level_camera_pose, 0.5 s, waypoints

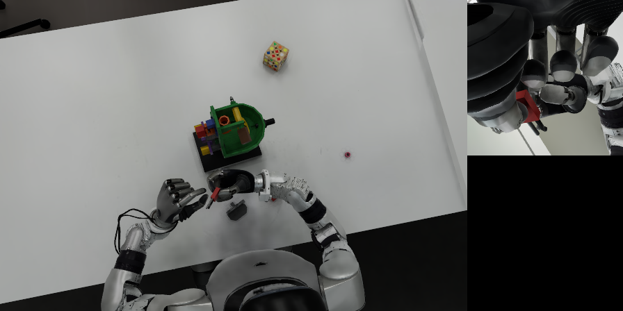R -37 650 79, -45 -71 -55, 88 -25 -40, 8, tips -6 -86 129, -8 -108 129, 2 -77 89, 16 -82 84, 33 -86 75. L -64 651 75, 95 0 32, -11 -94 32, 22, tips -5 78 133, -7 114 132, 3 80 84, 18 83 80, 32 84 73. Camera 864, 0 97 24, 100 0 0
R491663270455429445588475460008t500500500i500500500m500500500r500500500l500500500 L484663269595500532489406532022t500500500i500500500m500500500r500500500l500500500

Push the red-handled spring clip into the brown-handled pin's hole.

R495650269433469433574466442000 L483662269594499533488406531027i500499500
